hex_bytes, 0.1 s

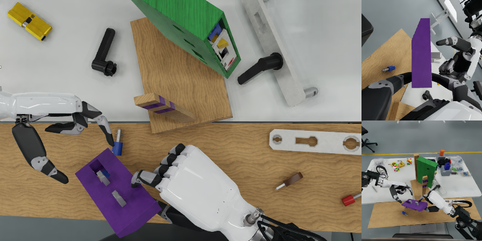R -195 618 -45, -93 37 6, -25 -72 65, 18, tips -3 117 203, -4 156 208, -13 120 143, -34 125 144, -52 130 146. L -272 624 2, 57 27 -78, 72 29 63, 76, tips 10 87 207, 12 182 215, 20 119 144, 41 125 145, 59 131 146. Camera 859, -21 97 8, 98 21 0

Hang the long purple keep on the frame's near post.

82E81783689A7F3757FFF8008008008008008008008008008008008008008008007DB78A7C783C8BE879A7480387A7F88017907E9800800800800800800800800800
